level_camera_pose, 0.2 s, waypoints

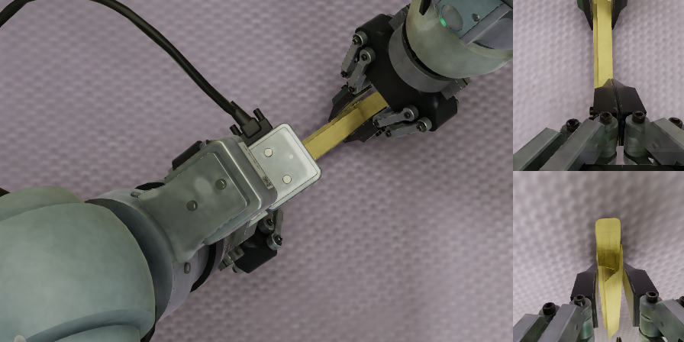R 72 695 103, -34 91 -25, 58 0 -81, 20. L 17 657 56, 38 88 27, 58 0 -82, 1. Camera 706, 0 100 9, 100 0 0
R518674276466591475558500419020 L504664264538588527558500418001

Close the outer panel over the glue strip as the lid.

R518674276466591475558500419016 L505665265538588527558500418002
